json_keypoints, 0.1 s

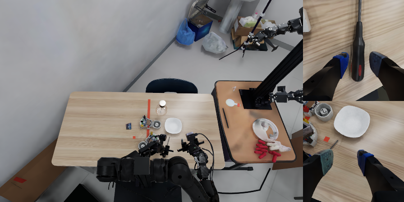R 228 -244 192, 72 25 -65, 33 -94 0, 33. L 197 -131 20, 11 -38 -92, -25 -91 34, 30. Camera -127 -34 1291, 49 1 -87, 2 -100 1
{"right": {"points": [141.8, -274.2, 269.9, 219.5, -219.3, 192.1, 236.8, -269.4, 192.1]}, "left": {"points": [183.9, -86.1, 130.6, 190.8, -153.8, 28.6, 203.3, -108.6, 11.6]}}

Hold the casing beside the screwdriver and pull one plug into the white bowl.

{"right": {"points": [141.8, -274.3, 269.8, 219.7, -219.9, 192.0, 236.7, -268.9, 192.0]}, "left": {"points": [184.8, -88.6, 132.2, 191.3, -157.5, 30.9, 204.6, -111.4, 13.2]}}
